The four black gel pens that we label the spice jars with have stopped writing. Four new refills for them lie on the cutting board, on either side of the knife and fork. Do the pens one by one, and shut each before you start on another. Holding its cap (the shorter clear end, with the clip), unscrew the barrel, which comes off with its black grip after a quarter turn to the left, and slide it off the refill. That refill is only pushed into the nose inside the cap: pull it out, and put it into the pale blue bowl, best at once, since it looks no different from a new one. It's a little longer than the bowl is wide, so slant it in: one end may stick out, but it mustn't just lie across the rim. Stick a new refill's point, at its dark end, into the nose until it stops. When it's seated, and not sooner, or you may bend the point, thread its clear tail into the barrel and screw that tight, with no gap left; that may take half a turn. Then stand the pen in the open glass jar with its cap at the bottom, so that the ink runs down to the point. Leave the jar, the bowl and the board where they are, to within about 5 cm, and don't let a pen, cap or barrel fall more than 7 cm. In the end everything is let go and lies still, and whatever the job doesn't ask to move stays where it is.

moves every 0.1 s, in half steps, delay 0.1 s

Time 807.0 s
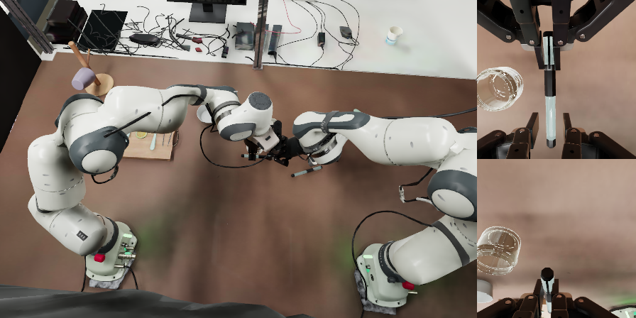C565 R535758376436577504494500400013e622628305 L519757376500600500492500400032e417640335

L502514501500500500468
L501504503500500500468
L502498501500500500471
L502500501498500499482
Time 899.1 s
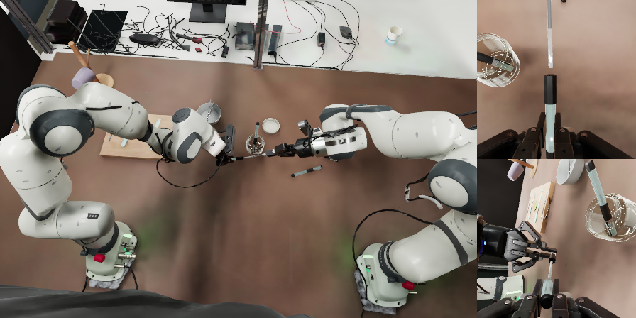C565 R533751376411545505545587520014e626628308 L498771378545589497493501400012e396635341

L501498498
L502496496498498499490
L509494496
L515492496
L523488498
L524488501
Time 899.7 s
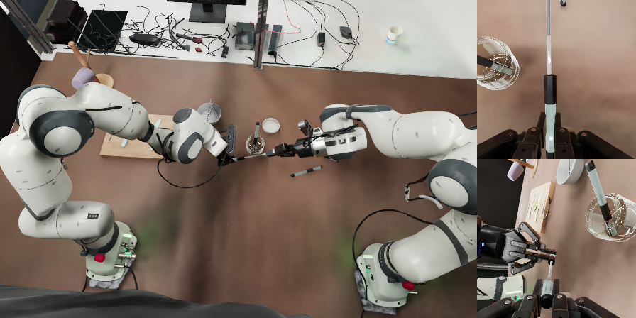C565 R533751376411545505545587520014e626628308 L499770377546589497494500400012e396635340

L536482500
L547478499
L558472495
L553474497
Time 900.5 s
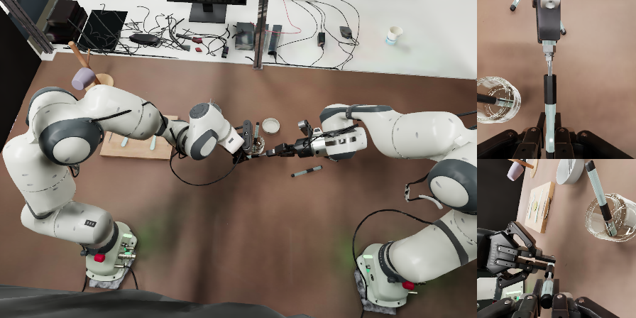C565 R533751376411545505545587520014e626628308 L515762377546589497494500400012e403635337

R500500500487508500490 L518494500
R500500500472516502490 L513496502
R501500498459520502490 L521492499
R498500499454522502490 L521492499
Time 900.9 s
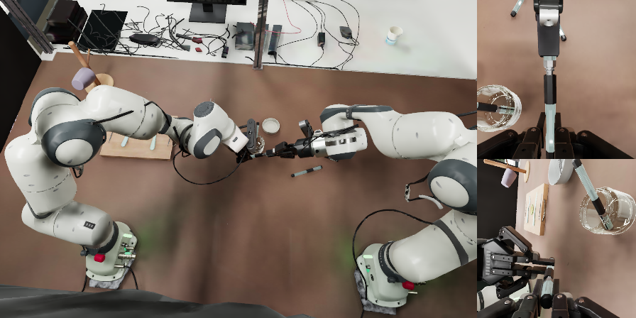C565 R534751376411545506545589508014e626628308 L517760376546589497494500400012e405635336

R496500498466516501490 L521492499
R494502499461518503490 L521492499
R492502498447526503490 L521490499
R492502498449524504490 L521490499
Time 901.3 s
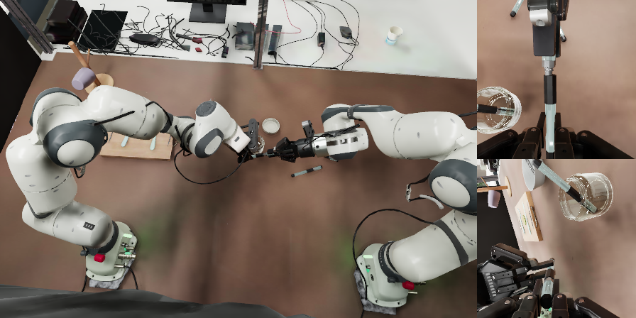C565 R535751376411545506541585467014e626628307 L518760377545589497494500400012e405635336

R492502498457520501490 L519490498
R496502500459520502490 L513494500
R496502500459520502490 L512494499
R496502500449524504490 L510496498
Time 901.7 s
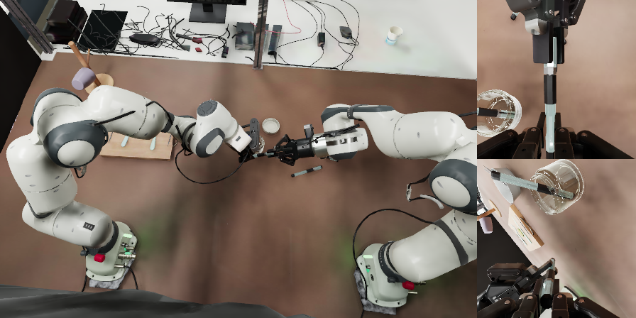C565 R534751376411545506532572438014e626628307 L520759376545589497494500400012e406635336

R496502500438530503490 L510498498
R496502500424538505490 L507498499
R494502499413544504490 L504500500
R494502499424538505490 L503500499
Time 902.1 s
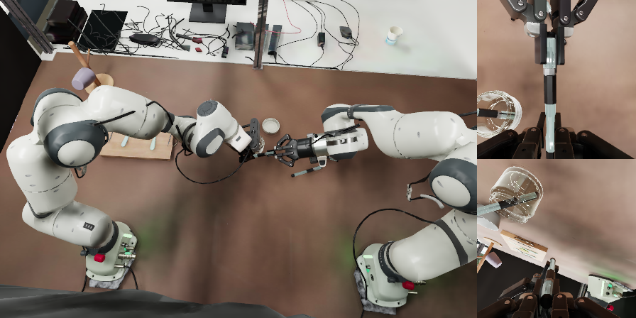C565 R534751376411545506507527404014e626628308 L520759376545589497494500400012e406635336

R495502502436532504490 L501502498
R495500502453522504490
R496500503470514501490 L500502500
R496500503487506500490
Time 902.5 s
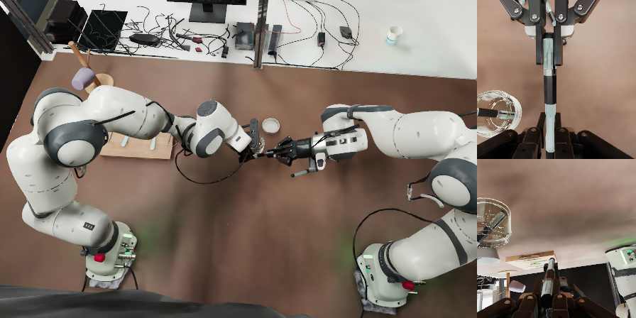C565 R534751376411545506486485402014e626628308 L520759376545589497494500400012e406635336

hold
hold
hold
hold
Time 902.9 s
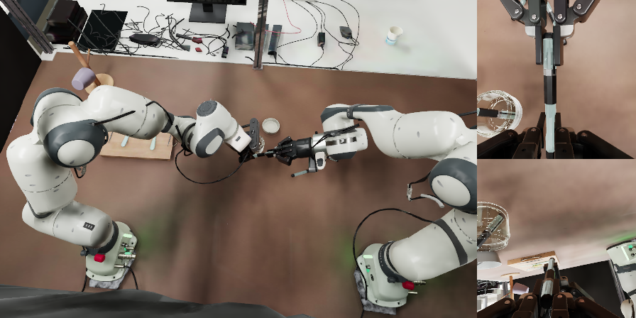C565 R534751376411545506484482403014e626628308 L520759377546589497494500400012e406635336

hold
hold
hold
hold
R499500502500500500519
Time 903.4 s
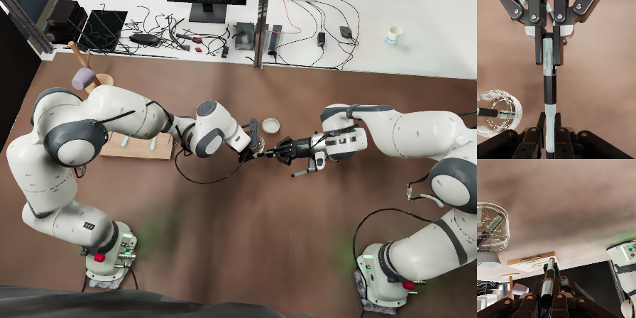C565 R534751376411546506484482403014e626628308 L519759377546589497494500400012e406635336

R499500502500500500519
R499500502500500500519
R505504498500500500510 L494500504
R525492495 L481506511500502504490
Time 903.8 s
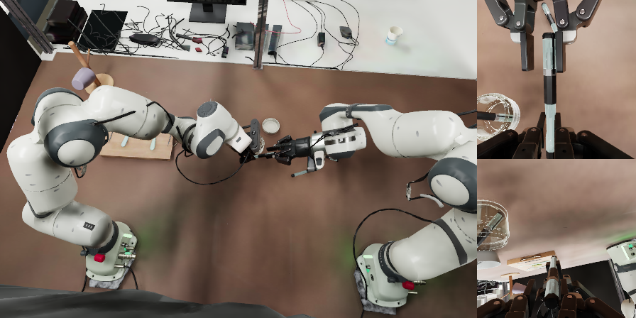C565 R533751377411545506485482403031e626629308 L521759376546589497493500400012e406635336

R542480496 L474510512501506507490
R561468495 L482502518503516517490
R566470493 L496492522504524524490
R566492497500502496500 L508484524505528530490
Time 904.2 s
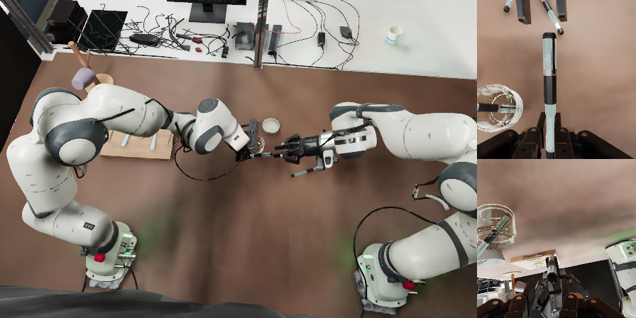C565 R542747376411545506484482403033e630626304 L517760378539592494485500401012e406636337

R566512506500504491500 L507490526506528528490
R563526509501504489500 L505498525508526529490
R562528511501504489500 L506492528509526527490
R564528512501504489500 L506488528511526528490
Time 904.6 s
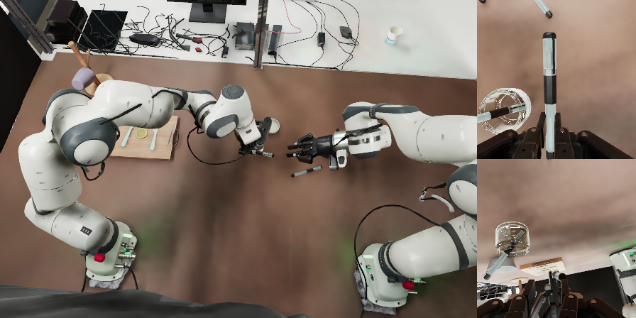C565 R555750378414551509480484403033e633624301 L518758383518598493464500407012e412639338

R564528512501504489500 L505488527513526527490
R563528513503504490500 L505492527514528525490
R561530512503504490500 L507492526515528523490
R561532512501506489500 L504490529517526524490
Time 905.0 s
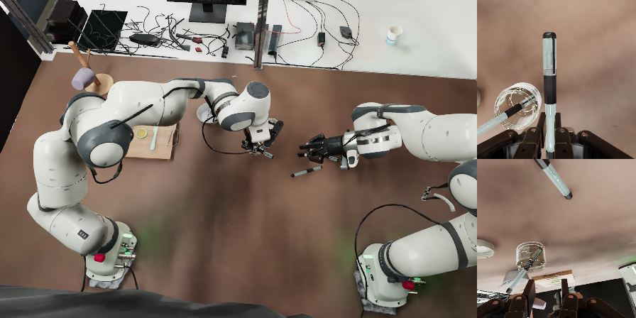C565 R568756381419557513476487404033e635625302 L519756387499600500445500417012e419644340

R561530512501506489500 L505488530518526522490
R562530511503504490500 L506488528518526522490
R564530512503504490500 L505488530521528521490
R563530513501504489500 L505488530521528520490
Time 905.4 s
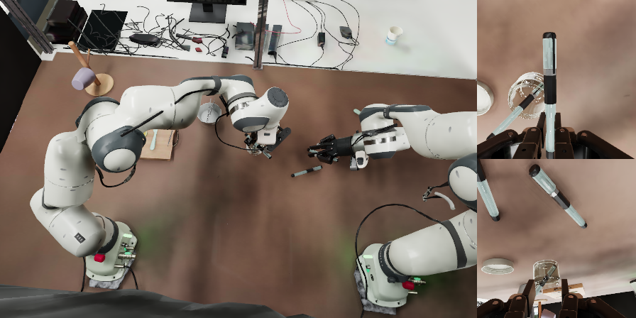C565 R581762384424563517471490405033e636625304 L520754392485598514429499430012e425649339

R561528512501504489500 L507488526522526518490
R560528514501504489500 L504488529523526516490
R563530513501504489500 L505488530526528515490
R563532513501504489500 L505488530526528515490
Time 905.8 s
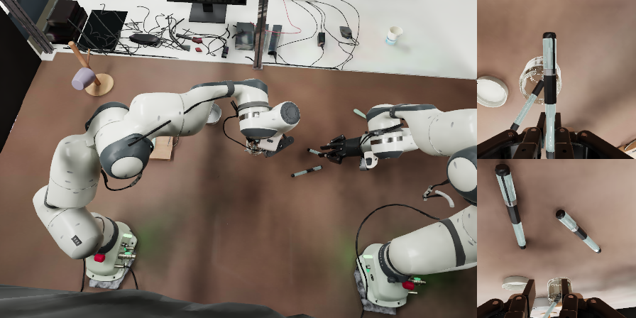C565 R594768387430568520467493406033e638626307 L522752397478592533416499446012e430651336

R562530515504506488500 L505486527525526512490
R560530514504506488500 L505486527526526511490
R560530514503504490500 L504486529527528509490
R546544512501504489500 L505486527530528508490
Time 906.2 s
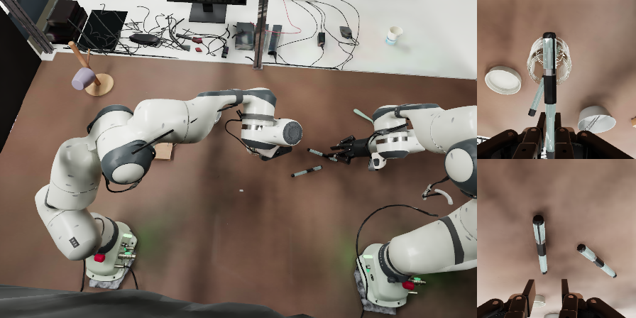C565 R607774390436573524463498407033e639628311 L523750402479582553406499465012e431650333

R536556509501504489500 L505486527528528507490
R512538504501504494500 L505486527529528505490
R501510503 L505486527528528503490
R501492503 L505486525529528501490
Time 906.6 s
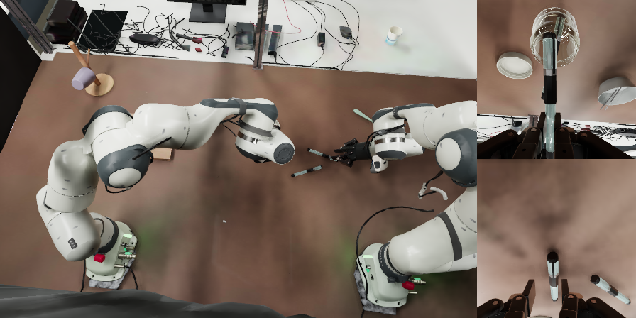C565 R613783391441577525460500408033e640632318 L525748407486571570402498483012e431648330

R501496498 L505486525529528501490
R502502496 L505496525525524499490
L505506525521520497490
L504524518513510497490
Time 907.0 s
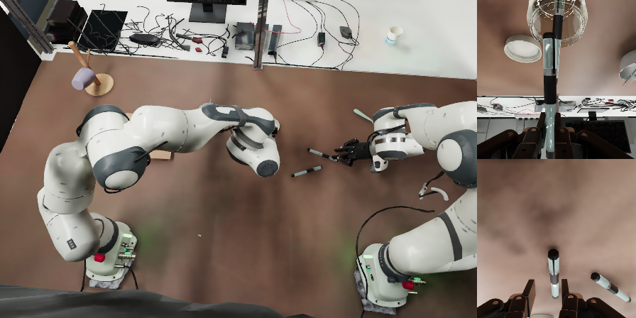C565 R613782391441577526460500408033e640631317 L527746412502554584400498504012e430646329

L503538508505502498490
L504546502
L504542502
L501522503
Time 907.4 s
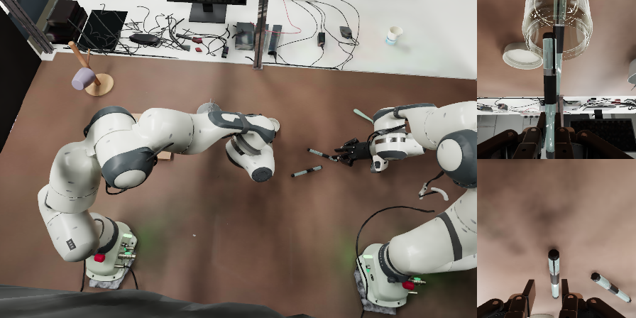C565 R613782391441577526460500408033e640631317 L527755413505552585400499506012e432649330

L501516503
L502516501
L501526498
L502518501
